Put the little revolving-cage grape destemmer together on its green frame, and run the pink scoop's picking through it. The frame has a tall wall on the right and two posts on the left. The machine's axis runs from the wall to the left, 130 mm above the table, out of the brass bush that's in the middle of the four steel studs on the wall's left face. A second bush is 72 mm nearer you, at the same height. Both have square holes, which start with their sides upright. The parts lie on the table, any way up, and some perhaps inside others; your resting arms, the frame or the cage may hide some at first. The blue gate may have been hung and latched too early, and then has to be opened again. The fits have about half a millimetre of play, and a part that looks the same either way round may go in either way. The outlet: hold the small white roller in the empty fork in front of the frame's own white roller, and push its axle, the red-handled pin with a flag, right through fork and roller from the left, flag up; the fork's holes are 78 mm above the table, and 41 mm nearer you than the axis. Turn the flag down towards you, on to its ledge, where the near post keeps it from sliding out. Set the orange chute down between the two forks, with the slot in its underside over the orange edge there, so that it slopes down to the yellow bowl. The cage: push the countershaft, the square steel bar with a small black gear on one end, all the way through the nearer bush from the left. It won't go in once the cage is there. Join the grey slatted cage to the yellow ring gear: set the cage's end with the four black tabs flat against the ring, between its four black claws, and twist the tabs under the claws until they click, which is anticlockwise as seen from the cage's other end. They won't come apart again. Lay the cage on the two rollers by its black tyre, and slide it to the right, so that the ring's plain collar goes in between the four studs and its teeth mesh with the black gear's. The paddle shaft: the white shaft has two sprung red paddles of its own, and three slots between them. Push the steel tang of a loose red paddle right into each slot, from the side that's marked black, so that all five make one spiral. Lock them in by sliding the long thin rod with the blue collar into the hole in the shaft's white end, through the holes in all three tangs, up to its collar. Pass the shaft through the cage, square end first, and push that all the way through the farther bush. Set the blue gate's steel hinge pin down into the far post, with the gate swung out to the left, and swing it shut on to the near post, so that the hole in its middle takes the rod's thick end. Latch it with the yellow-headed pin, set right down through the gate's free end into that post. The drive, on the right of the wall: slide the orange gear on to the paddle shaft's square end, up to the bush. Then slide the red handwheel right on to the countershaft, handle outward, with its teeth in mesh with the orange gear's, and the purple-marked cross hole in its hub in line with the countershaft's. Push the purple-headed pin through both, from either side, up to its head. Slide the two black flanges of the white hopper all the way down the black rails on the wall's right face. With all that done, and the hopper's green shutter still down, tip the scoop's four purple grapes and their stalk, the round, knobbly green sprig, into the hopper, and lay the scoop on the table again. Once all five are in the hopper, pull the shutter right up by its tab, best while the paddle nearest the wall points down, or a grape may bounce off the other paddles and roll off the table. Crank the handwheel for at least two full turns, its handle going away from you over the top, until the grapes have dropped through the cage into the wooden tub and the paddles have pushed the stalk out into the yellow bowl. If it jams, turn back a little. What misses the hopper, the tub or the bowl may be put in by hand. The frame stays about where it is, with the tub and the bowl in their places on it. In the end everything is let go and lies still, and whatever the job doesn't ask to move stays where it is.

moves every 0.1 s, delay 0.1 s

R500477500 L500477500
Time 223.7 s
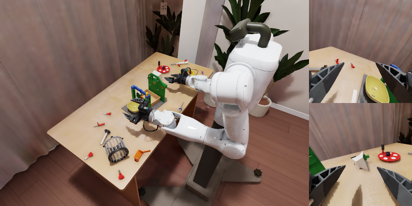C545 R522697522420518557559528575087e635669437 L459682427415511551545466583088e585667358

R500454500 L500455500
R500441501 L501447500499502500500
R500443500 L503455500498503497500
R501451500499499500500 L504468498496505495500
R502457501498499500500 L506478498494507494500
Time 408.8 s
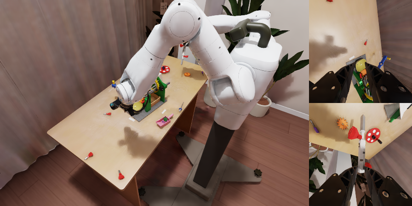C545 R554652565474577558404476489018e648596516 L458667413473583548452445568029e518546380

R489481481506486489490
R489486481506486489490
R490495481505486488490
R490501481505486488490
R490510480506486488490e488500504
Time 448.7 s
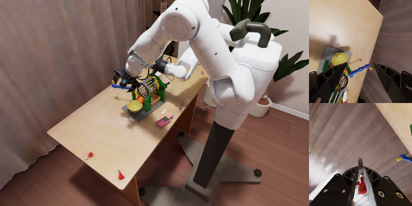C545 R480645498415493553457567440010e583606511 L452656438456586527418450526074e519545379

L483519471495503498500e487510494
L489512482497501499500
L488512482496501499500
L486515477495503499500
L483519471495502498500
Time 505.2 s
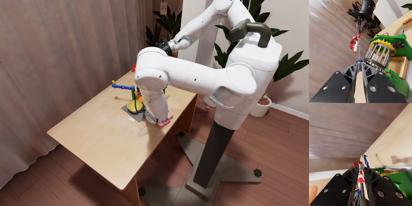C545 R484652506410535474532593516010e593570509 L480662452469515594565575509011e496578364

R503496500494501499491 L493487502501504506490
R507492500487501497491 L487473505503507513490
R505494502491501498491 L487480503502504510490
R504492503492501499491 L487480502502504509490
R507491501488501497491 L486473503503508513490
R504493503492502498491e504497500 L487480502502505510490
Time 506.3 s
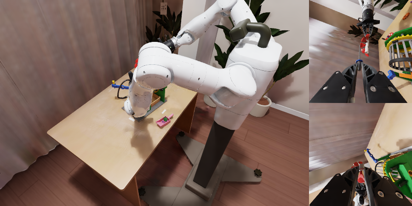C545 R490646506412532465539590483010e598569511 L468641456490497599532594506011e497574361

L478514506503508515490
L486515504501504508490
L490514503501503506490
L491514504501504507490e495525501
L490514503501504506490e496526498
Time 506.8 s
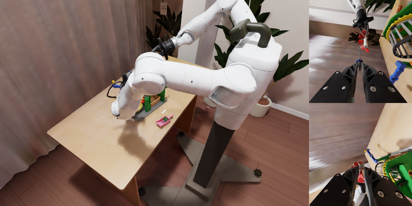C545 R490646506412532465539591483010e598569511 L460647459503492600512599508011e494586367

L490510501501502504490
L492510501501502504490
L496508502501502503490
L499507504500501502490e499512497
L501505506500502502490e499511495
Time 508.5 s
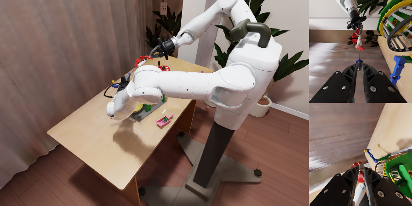C545 R490646506412532465539591483010e598569511 L458651463508491599505599509011e493596368

L504499505e500503494
L505499506
L505500506
L503500503
L503500504
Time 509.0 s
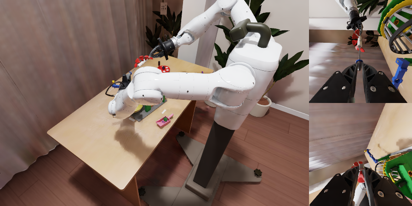C545 R490646506412532465539590483010e598569511 L460651466508491599505599509011e493596367

L504499506
L505499507
L504499504
L504499504
L504499506
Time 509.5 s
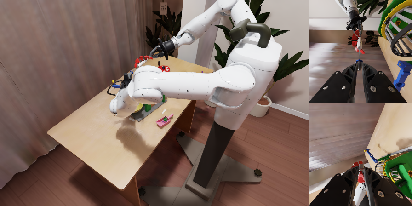C545 R490646506412532465539590483010e598569511 L461650468508491599505599509011e493596367

L505499507
L503499504
L503499504
L504499506
L506499507
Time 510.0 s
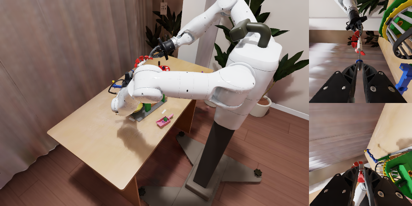C545 R490646506412532465539590483010e598569511 L463650470508491599505599509011e493596368

L504499505
L500500500
hold
hold
hold
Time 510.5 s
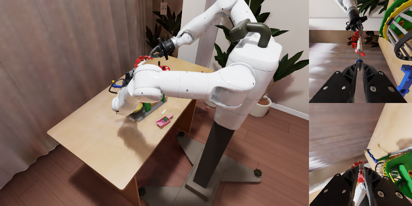C545 R490646506412531465539591483009e598569511 L463650471508491599505599509011e493596369

L502500503
L504500505
L505499507
L504500505
L504499505
L505499506
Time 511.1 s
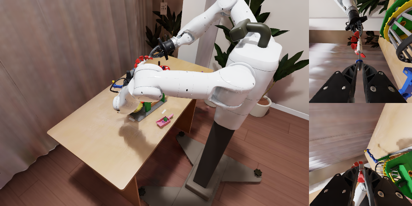C545 R490646506412532465539591483009e598569511 L464650473508491599505599509011e493595369

L506499508
L505499507
L505499506
L506499506
L507498508
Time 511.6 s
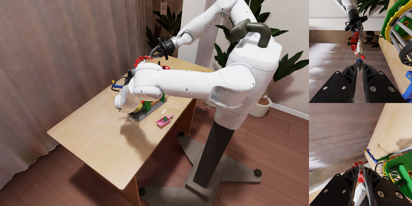C545 R490646506412532465539590483009e598569511 L466650475507491599505599509011e493595371

L505499506
L505499506
L506499507
L507499508
L505499505
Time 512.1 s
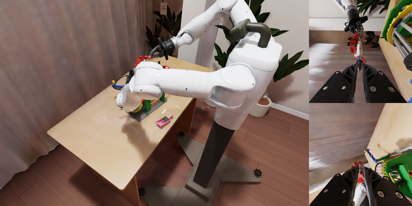C545 R490646506412532465539590483009e598569511 L468649478507491599505599509011e493595372

L504499505
L505499506
L506498508
L505499506
L503499503
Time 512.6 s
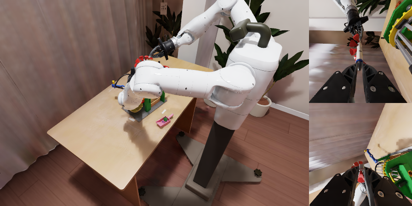C545 R490646506412532465539590483009e598569511 L470649480508491599505599509011e493595373

L502500501
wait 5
L501500501500499500520
L501500501500499500520
L499500491500500500514
L496501482
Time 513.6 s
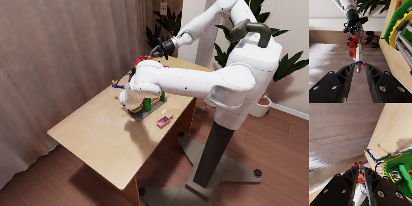C545 R490646506412531465539591483009e599569511 L471649481508491599505599509028e493594372

L496502472
L499501467500498502500
R507492491494504499491 L507490478502495507500
R515483483488509497491 L516480490503494510500
R519479481485510497491 L524472498504494512500
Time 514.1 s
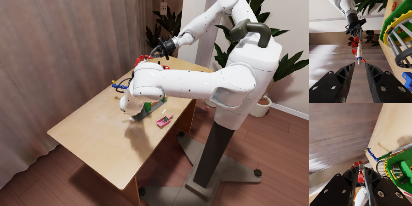C545 R491644503411531467539589476009e601568511 L473647470504489599497599511029e493591364

R518478481485510498491 L524471500504493513500e504487478
R511488490492506499491 L516483500502496507500e503494484
R504496497 L504492500
R501501503 L498499499
R501501502
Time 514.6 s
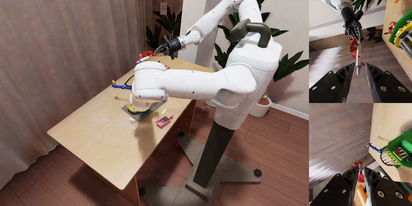C545 R497637497408528472538583458009e610562510 L480638470500486599483598514029e494586358

R501501502
hold
hold
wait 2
L500498510
L499497517
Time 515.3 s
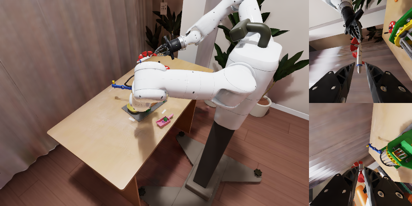C545 R497637498408528472538583458009e610562510 L480638470499486599483598514029e494586358

L501497516
L500499513
L500499512
L500499511
L500500507
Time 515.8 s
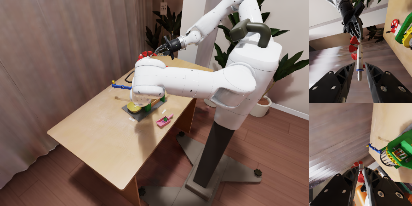C545 R497637498408528472538583458009e610562510 L480636478499486599483598514029e494586363

L500500506
L500500507
L500500508
L500500508
L500500506
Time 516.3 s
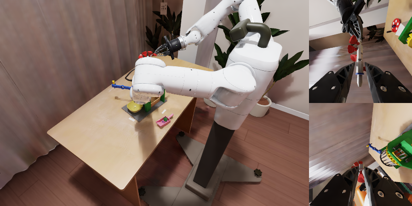C545 R497637498408528472538583458009e610562510 L480636481499486599483598514029e494586365

L501500504
hold
hold
hold
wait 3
L499500500500500500471
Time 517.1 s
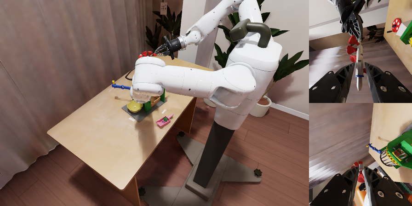C545 R497637498408528472538583458009e610562510 L480636482499486599483598514029e494587366

L499500500500500500471
L500500500500500500483
L500500500500500500483
L500500500500500500483
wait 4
R500500500500500500514
R500500500500500500508
R500500500500500500505
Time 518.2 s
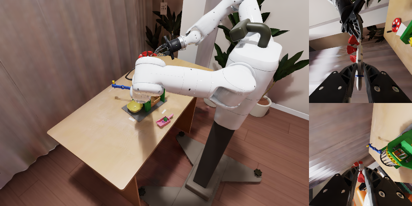C545 R497637498408528472538583458015e610562510 L480636482499486599483598514018e494587366

hold
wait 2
R508497502
R515495505
R512497504
R510497503
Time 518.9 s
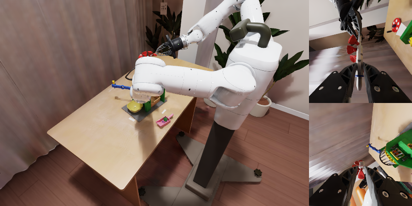C545 R501636499408528473538583458017e614561510 L480636482499486599483598514018e494587366

R511496502
R511496503
R509497503
R508498502
R507499502
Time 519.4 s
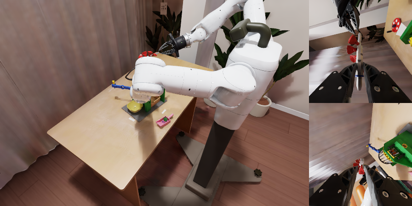C545 R505634501408528472538583458017e618560510 L480636482499486599483598514018e494587366

R507499501
R507498502
R506498501
R503499500
hold
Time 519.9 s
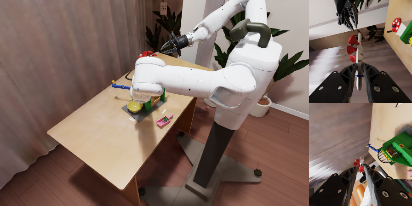C545 R508633502408528473538583458017e622559509 L480636482499486599483598514018e494587366

hold
hold
R508509510502501496500 L496507495497500496490
R516516521504503492500 L491513491494499492490
R519518527505504490500 L487515488493498491490
R511510517503503494500 L493508493496499494490
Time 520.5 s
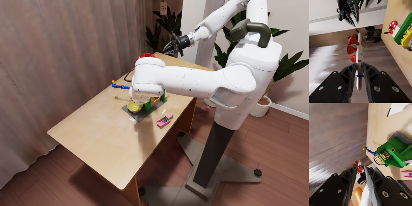C545 R513638506410536475543581460017e623558509 L477640480497492600490599508018e494586364

R511510517504503495500 L493509492497499494490
R516515522505503492500 L491513490495498491490
R519518527505503490500 L488516487493498490490
R511510518503502495500 L493508492496499495490
R511510517504503495500 L491506490496499495490
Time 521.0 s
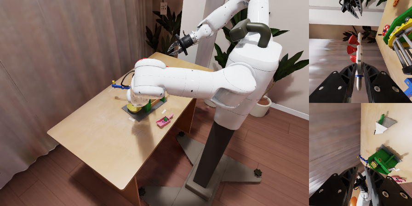C545 R521645517415549483552577463017e623555506 L473646475494501600504600499018e494586360

R516515521505503492500 L488510486495499492490
R519518527505504491500 L484511482494498491490
R511510518503503495500 L490507489496498495490e501501488
R512511517503503494500 L489504487496499495490e502501485
R517516522505503491500 L487506481495500491490
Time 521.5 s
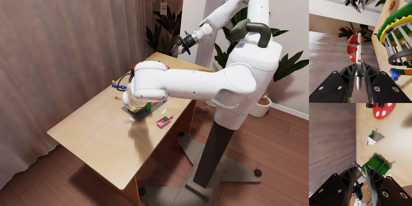C545 R527652525420559490559573465017e623554506 L469651469494511599516598490018e495585356

R520519527506504490500 L481506476494499491490
R512512517503502494500 L487504485496499496490
R512512517503502494500 L487503483496499495490
R516515522505503492500 L485505476494500492490
R520518526506504491500 L478505471493499492490
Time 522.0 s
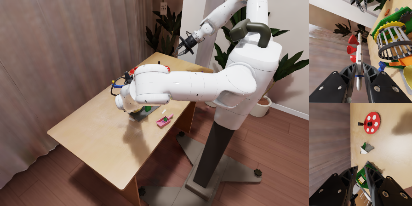C545 R535659536428570498567567467017e620554505 L463654460496521598530593481018e496584350

R512511516503502494500 L486501483496499495490
R504505506 L486503481496499495490e503502488
L485507474493500491490e503503487
L480505473494499492490
L483512477493500493490
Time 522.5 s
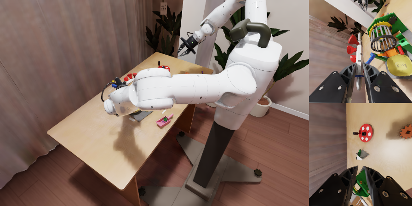C545 R539663541434575502570563468017e618554505 L455657448500532595543586471018e498584345

L485523477491501492490
L491518485494501495490
L497523493495501498490e496513503
L501530497494502497490e495518506
L501531497495502497490
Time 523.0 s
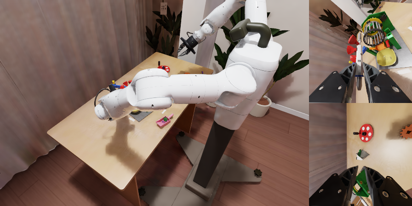C545 R539663541434575502570564468017e618554505 L451669440505544590551576460018e496587348

L501525500496502498490
L502521501497502499490
L502517501498502499490
L502514501498501499490e499512500
L501511501498501500490e500510497
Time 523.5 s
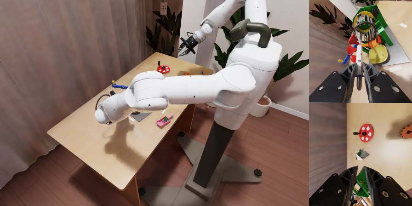C545 R539663541434575502570564468017e618554505 L452679441509548587551573454018e494592353

L501507500
L501507499499500499490
L501508500
L501508501499501500490
L501507500
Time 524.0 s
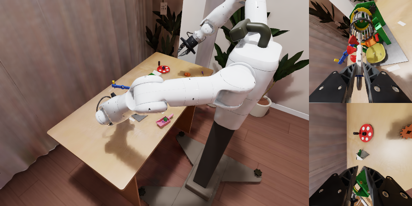C545 R539663541434575502570564468017e618554505 L452682441510550586551572453018e494595353

L500503500e500506497
Le501505495
hold
hold
hold
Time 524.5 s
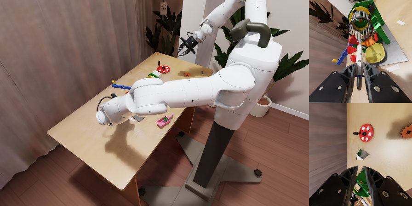C545 R539663541434575502570564468017e618554505 L452684441510550586551572452018e494597353

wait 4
L508500508500501500490
L515500515501502500490
L521499521
L522499523
L523498523e500501498
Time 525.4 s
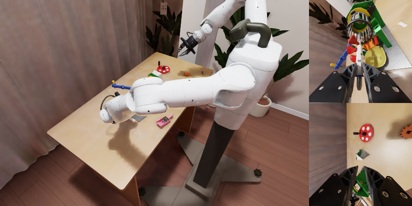C545 R539663541434575502570564468017e618554505 L457684446511550586550572452018e494597353

L523497523e500502498
L521497521
L519499518
L516498515
L509498509
